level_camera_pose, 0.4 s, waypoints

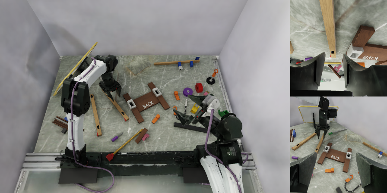R 167 636 347, -71 -9 70, 71 -12 70, 87. L -164 882 526, 5 99 -10, 79 2 62, 40. Camera 963, 1 86 51, 100 -1 0
R542659337429491570571488570087 L459721381505599490579502562040

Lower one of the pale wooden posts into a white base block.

L458723378515597481579500561040
